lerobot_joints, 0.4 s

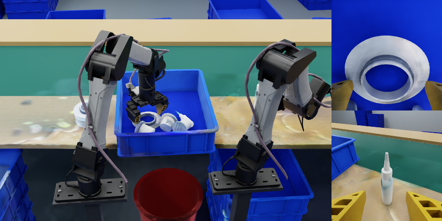R joints -55 97 34 25 -71 -38, 312 -399 118, 92 33 -20, 34 -94 1, 49. L joints -29 118 82 -54 0 -59, 333 45 27, 2 1 -100, 50 -87 0, 90. Camera -766 83 857, 80 -8 -59, -9 -100 0
{"right_j1.pos": -54.9, "right_j2.pos": 97.5, "right_j3.pos": 33.8, "right_j4.pos": 24.9, "right_j5.pos": -70.6, "right_j6.pos": -37.7, "right_grip.pos": 53, "left_j1.pos": -29.5, "left_j2.pos": 118.2, "left_j3.pos": 82.4, "left_j4.pos": -54.0, "left_j5.pos": -0.3, "left_j6.pos": -59.1, "left_grip.pos": 95}

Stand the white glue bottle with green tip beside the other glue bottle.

{"right_j1.pos": -54.9, "right_j2.pos": 97.5, "right_j3.pos": 33.8, "right_j4.pos": 24.9, "right_j5.pos": -70.6, "right_j6.pos": -37.7, "right_grip.pos": 53, "left_j1.pos": -29.2, "left_j2.pos": 119.2, "left_j3.pos": 81.2, "left_j4.pos": -53.1, "left_j5.pos": -0.1, "left_j6.pos": -59.0, "left_grip.pos": 96}
